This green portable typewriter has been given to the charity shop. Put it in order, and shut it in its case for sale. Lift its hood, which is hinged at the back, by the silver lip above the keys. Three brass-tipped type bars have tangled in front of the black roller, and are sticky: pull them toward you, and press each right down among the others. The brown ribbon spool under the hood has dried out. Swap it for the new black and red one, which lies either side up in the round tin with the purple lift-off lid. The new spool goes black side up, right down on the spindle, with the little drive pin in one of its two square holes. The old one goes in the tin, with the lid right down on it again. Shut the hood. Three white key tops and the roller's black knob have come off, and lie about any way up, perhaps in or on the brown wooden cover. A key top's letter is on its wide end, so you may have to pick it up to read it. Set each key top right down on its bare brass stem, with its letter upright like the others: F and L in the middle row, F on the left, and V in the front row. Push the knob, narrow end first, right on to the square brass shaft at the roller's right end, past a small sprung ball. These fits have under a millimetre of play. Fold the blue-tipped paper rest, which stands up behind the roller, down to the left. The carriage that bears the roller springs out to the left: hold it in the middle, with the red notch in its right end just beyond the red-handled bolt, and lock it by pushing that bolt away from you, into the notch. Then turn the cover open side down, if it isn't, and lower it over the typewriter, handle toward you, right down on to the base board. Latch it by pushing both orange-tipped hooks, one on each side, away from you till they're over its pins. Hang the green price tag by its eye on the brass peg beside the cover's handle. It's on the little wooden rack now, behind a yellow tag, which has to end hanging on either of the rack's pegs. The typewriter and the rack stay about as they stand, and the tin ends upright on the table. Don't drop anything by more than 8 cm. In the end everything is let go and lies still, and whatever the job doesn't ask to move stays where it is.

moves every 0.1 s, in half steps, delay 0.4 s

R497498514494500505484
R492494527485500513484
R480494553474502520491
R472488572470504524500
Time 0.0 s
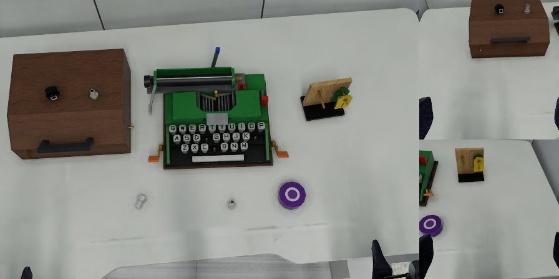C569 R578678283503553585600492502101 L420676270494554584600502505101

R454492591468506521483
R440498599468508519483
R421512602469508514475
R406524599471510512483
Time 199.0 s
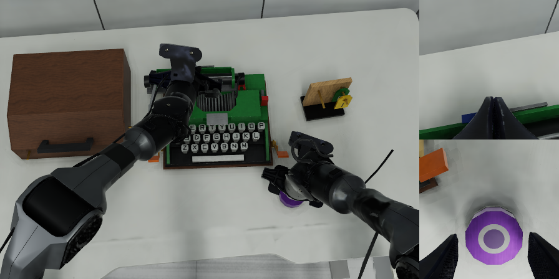C569 R543727317505598518595501467049 L490709380512558581599499486000

R478470572526482496500 L449494484476492502500
R474478578528480496500 L443502483472490504500
R477484566526484498500 L451498488476492502500
R474490570526484498500 L449496490474490500500
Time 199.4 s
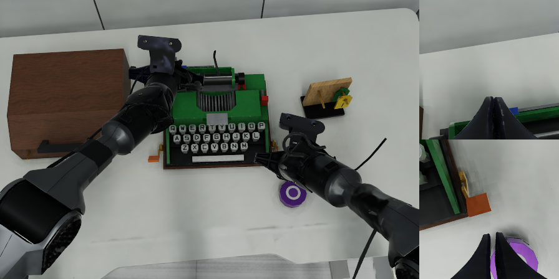C569 R540720328505595531598502478001 L481704378509563577599498489000

R472496578528482496500 L445496489470490502500
R477498566524484498500 L454494492476492502500
R474500570526482498500 L463520491478494502500
R474502576528480498500 L469546491480494502500
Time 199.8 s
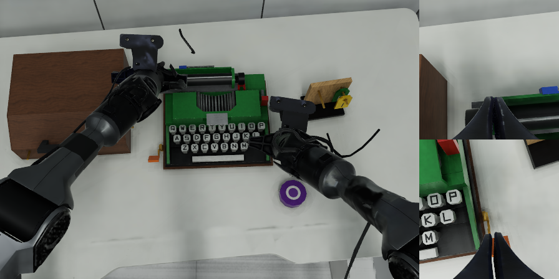C569 R537716339503589545599503488000 L472708375503575566600499496000

R479510564522486498500 L492556495486498501500
R488518545514492499500 L514550499494500500500
R494520526506496500500 L534526505
R499520518 L546508508
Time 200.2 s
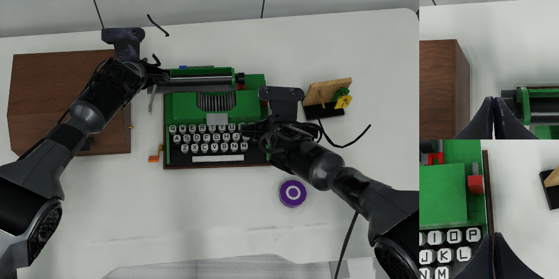C569 R532716350500582557600501499000 L463709374499584555600499503000

R499516514 L555494509
R499512510 L552488506
R499508508 L550488506504504500500
R502506506 L540490505504506500500
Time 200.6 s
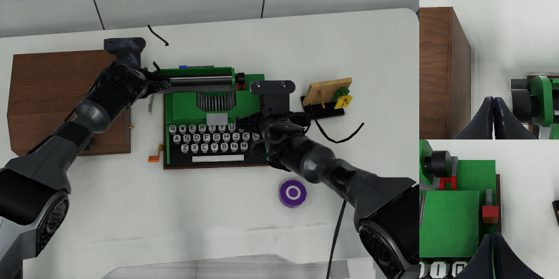C569 R530718357497577564600500505000 L463718372498587549600499505000

R502506506 L538488505504506498500
R502506506 L538490505504506498500
R502506504 L542490505504506498500
R502504504 L544490504504506498500
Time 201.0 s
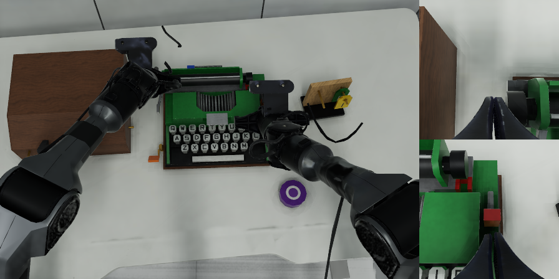C569 R530719358497577564600500505000 L468718373497587549600500506000

L546488504504504498500
L540490503504504498500
L534490503504504496500
L528490502506506497500
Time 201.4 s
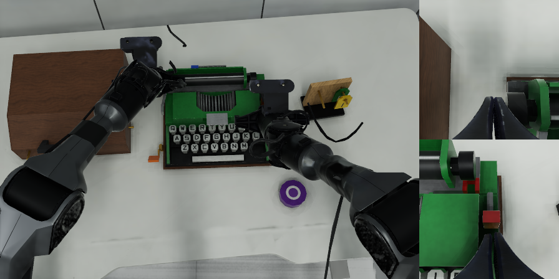C569 R530719359496577564600500505000 L470718373497587549600501505000

L528490502506506497500
L528490502506506497500
L528490502506506498500
L526490502504506498500
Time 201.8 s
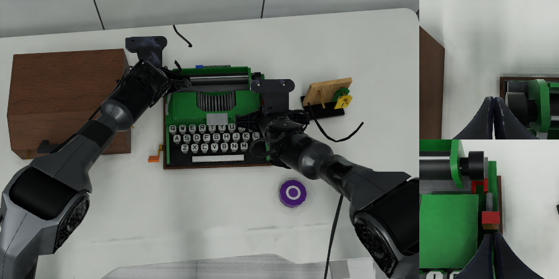C569 R530720359496577564600501505000 L472718373496587549600501506000

L520492502504504498500
L512494503
L506494502
L504496502
L502496502
